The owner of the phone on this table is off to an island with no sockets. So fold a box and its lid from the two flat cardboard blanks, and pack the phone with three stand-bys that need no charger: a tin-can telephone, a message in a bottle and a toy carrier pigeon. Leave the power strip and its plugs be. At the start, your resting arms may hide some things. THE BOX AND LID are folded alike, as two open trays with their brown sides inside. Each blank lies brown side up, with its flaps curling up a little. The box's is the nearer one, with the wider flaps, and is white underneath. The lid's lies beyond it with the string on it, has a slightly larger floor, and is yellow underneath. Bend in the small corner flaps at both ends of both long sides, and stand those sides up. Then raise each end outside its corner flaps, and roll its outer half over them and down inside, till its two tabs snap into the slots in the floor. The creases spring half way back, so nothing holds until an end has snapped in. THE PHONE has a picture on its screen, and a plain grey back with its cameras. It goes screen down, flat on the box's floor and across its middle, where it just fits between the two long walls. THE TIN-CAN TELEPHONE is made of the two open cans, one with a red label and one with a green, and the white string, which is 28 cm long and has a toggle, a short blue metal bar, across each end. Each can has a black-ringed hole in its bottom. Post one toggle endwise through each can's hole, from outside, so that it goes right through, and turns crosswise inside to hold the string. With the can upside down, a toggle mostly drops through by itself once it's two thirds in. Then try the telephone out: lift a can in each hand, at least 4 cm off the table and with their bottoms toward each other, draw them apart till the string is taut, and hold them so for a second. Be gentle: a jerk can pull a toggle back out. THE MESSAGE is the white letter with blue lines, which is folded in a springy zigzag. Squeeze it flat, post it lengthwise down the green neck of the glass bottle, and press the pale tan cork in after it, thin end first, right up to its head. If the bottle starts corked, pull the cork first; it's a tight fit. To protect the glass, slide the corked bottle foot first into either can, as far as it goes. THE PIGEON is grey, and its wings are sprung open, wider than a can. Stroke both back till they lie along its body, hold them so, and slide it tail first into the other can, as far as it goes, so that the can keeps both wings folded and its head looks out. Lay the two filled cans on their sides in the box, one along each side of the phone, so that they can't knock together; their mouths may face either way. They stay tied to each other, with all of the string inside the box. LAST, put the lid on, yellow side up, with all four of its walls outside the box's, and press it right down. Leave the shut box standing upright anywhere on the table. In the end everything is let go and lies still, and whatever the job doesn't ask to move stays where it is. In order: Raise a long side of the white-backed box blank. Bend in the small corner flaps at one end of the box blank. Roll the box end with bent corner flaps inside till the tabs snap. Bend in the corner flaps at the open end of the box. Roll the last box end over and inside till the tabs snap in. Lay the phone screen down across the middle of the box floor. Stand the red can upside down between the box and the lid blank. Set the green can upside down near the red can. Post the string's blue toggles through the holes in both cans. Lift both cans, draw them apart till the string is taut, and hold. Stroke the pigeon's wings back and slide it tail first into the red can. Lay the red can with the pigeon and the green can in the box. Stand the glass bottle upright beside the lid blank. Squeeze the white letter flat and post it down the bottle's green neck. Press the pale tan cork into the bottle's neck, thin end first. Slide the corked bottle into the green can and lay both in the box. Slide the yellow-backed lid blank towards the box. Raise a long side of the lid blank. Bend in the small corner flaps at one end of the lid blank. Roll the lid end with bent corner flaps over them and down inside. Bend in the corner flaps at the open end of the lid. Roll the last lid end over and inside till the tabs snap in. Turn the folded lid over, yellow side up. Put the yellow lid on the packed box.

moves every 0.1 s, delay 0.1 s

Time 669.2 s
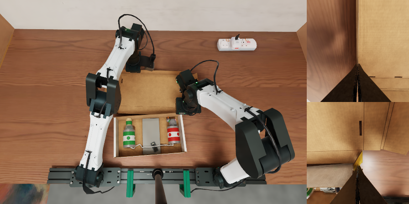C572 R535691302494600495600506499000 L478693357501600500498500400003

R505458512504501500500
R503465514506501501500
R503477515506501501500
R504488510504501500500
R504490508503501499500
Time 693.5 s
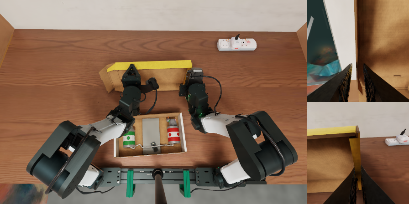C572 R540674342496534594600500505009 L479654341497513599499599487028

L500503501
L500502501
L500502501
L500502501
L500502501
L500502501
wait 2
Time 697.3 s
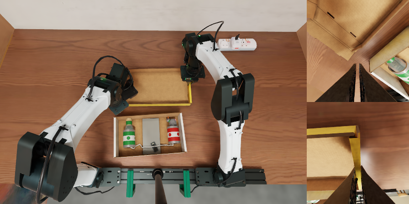C572 R544691338502598481600498501009 L461679308491599513564516425010

R501517499494499500492 L499503499495493493491
R503516498495499498492 L499502500496494494500
R505517497495499497492 L498502500496494495500
R506519496495499496492 L497502501496494495500
R507519496495499496492 L497502501496494496500
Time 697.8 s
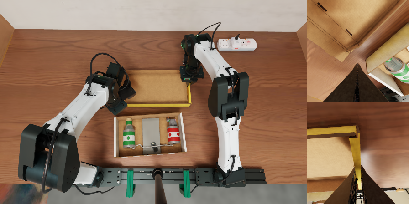C572 R544693338502597476600498501009 L460682306496600504568506427000

R508519496495499495492 L497501501496495496500
R508518496495499495492 L498499502498496497500
R508517496496499495492 L498497503500496497500
R507517496496499495492 L498496504501497498500
R508517496496499495492 L498496504501497498500
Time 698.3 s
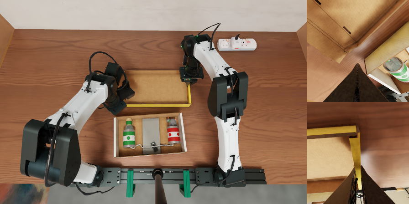C572 R544694337502597476600498501009 L460684305499600500570501429000

R508516496495499495492 L498496504501497499500
R508516495495499495492 L498496504501497499500
R507517496496499496492 L498496504501497499500
R508516496496499495492 L498496504501497499500
R508516496496499495492 L498496504501497499500
R508516496495499495492 L498496503501497499500
R508516496496499495492 L499498502
R508516496496499496492
R508516496496499496492
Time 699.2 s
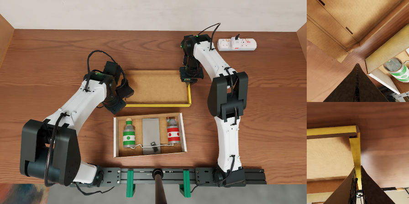C572 R544694337502597476600498501009 L459683306499600500571501430000

R508516495495499495492
R508516495495499495492
R507516496496499496492
R507516496496499496492
R508516496496499495492
R508516496495499495492
R508516496496499495492
R507516496496499496492
R508516496496499496492
R508516496495499495492
R508516495495499495492
R507516496496499496492
R507516496496499496492 L501512501500498500500
R508516496496499496492 L502525503500495500500
R508516496495499495492 L502532505498494500500
R508516495495499495492 L501537501495493501500
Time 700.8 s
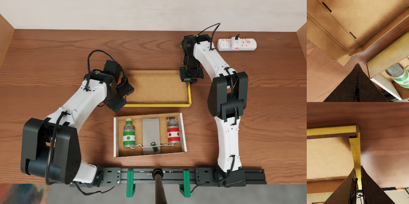C572 R544694337502597476600498501009 L460685309501600504574502433000

R507516496496499496492 L503527506495495501500
R507516496496499496492 L504515512496497501500
R507516496496499496492 L510506519
R507516496495499496492 L515502522
R507516495495499496492 L521504515
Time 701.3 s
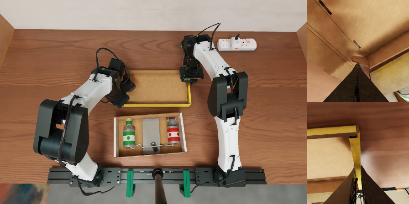C572 R544694337502597476600498501009 L462691317500600502578501437000

R507516496496499496492 L525505508
R507515496496499496492 L521506501
R507516495496499496492 L513506498
R507516496496499496492 L501492499
R507516495495499496492 L496478502
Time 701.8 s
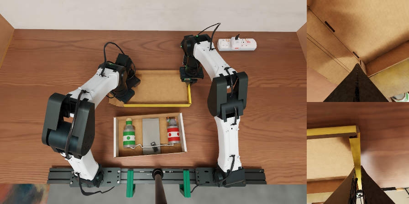C572 R544694337503597476600498501009 L466690319500600501578501438000

R507515495495499496492 L494476518501498499500
R507515496496499496492 L492480533505494498500
R507516496496499496492 L491488533505493498500
R507516496496499496492 L492501531503491498500
R507516495496499496492 L494507532502489498500
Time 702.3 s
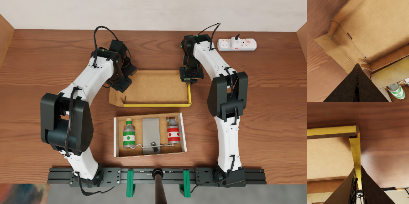C572 R544694337503597476600498501009 L464681330502600507582502443000

R507516495496499496492 L494508538503486497500
R507515495495499496492 L496507526502489498500
R507515494495499496492 L496506527502489497500
R507516496496499496492 L496506533503488497500
R507516496496499496492 L494507540504486497500
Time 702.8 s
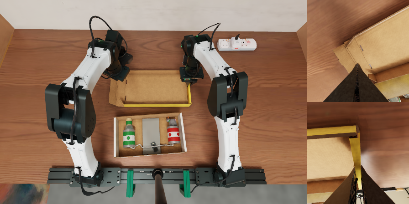C572 R544694337503597476600498501009 L462681343504599513590502456000

R507516495496499496492 L494509526502489498500
R507516495496499496492 L495515525502489498500
R507515495495499496492 L496520530503488497500
R507515494495499496492 L496520528503490498500
R507516496496499496492 L497531512500493499500
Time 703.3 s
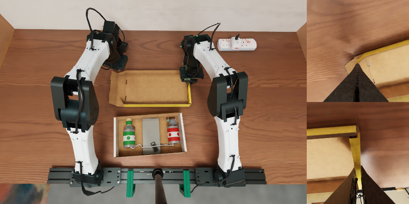C572 R544694337503597476600498501009 L459684358505598520596501472000

R507515496496499496492 L500538501499496500500
R507516495496499496492 L503532484
R507516495496499496492 L505528465494499501500
R507515495495499496492 L511516461495500501500
R507515494495499496492 L518497470
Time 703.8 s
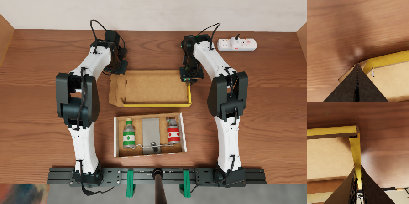C572 R544694338503597476600498502009 L458696353505598517597499477000

R507515496496499496492 L527487481503501500500
R507515496496499496492 L532489485503502500500
R507515495496499496492 L523494489
R507515496496499496492 L513497491
R507516495496499496492 L503486491
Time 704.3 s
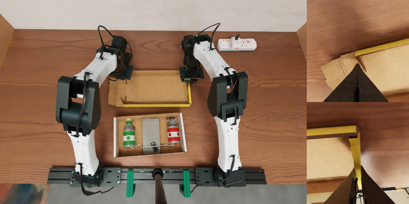C572 R544694338503597476600498502009 L466693349506598519597499476000

R507515495496499496492 L498473489
R507515495495499496492 L490467485498500499514
R507515495495499496492 L485466485497499497506
R507516496496499496492 L478476488494497492505
R507515496496499496492 L473484490491496489500
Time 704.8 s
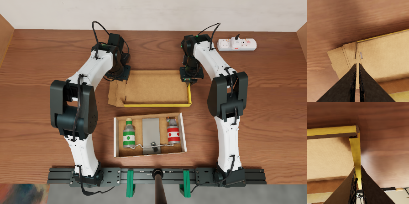C572 R544694338503597476600498502009 L461686343508599511598494480005

R507515495496499496492 L473490489490497487507
R507515495496499496492 L475496489489497486505
R507515495496499496492 L480504488488499486507
R507515495495499496492 L484510489488500488506
R507515495495499496492 L488510490490501489500
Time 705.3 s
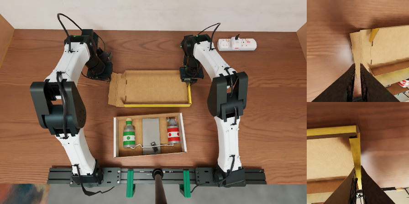C572 R544694338503597476600498502009 L449682338521598497597478493015

R506515496496499496492 L495508494494502492500
R506515496496499496492 L496506496496502493505
R506515496496499496492 L496506496496502494505
R506515496496499496492 L495507495495501495500
R506515496496499496492 L494509495495501495500
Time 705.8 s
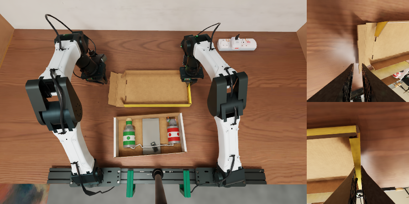C572 R544694338503597476600497502009 L445682335530595490595469498021

R506515496496499496492 L495509495495501495500
R506515496496499496492 L495508496495502495500
R506515496496499496492 L495508496495502495500
R506515496496499496492 L497508497497502496500
R506515496496499496492 L500508498499502497500
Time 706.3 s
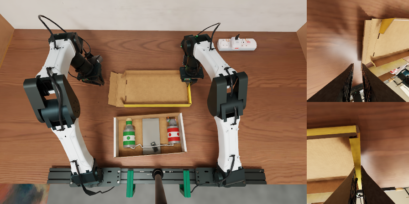C572 R544694338503597476600497502009 L441682334535592485594465502021

R506515496496499496492 L502507498499503498500
R506515496496499496492 L502507498499503498500
R506515496496499496492 L502507498499503499500
R506515496496499496492 L502507498499503499500
R506515496496499496492 L502507498499502499500
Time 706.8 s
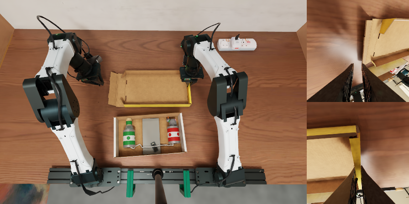C572 R544694338503597476600497502009 L441682334536592485593464502021

R506515496496499496492 L502507498499502499500
R506515496496499496492 L502507498499503499500
R506515496496499496492 L502507498499503499500
R506515496496499496492 L502507498499503499500
R506515496496500496492 L502507498499502499500
R506515496496499496492 L502507498499502499500
R506515496496499496492 L502507498
R506515496496499496492 L502507498
R506515496496500496492 L502507498
R506515496496500496492 L502507497
R506515496496499496492 L502506497
R506515496496499496492 L502504497
R506515496496499496492 L502504497
R506515496496500496492 L502504497
R506515496496500496492 L502503497
R506515496496500496492 L502503497
R506515496496499496492 L502503497
R506515496496499496492 L502503497
R506515496496499496492 L502503497
R506515495496500496492 L503518498
R506515495496500496492 L505533498
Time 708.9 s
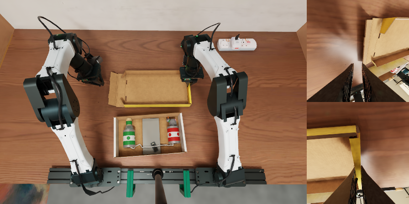C572 R544694338503597476600497502009 L441684334536592485593464501021

R506515495496500496492 L507536495496500500500
R506515495496499496492 L514532492495500496500
R506515495496499496492 L520525494497500492500
R506515495496499496492 L528514496498500486500
R506515496496500496492 L533507495498500481500
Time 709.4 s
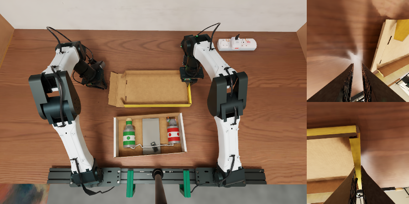C572 R544694338503597476600497502009 L443695334540590485592460502021

R506515496496500496492 L529500496499501477509
R506515496496500497492 L522495497500501474509
R506515495496500497492 L517492498500501472511
R506515495496500497492 L511489503503501471507
R506515495496500497492 L510487506507501474511
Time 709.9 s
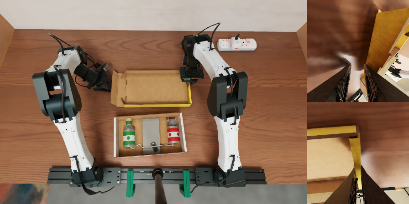C572 R544694338503597476600497502009 L451695332566572481574433505036

R506515495496500497492 L512485507511501476508
R506515495496500497492 L518484508511501481511
R506515494496500497492 L523483507509501484507
R506514494495500497492 L527487506506500485500
R506514494495500496492 L529491504504500485500
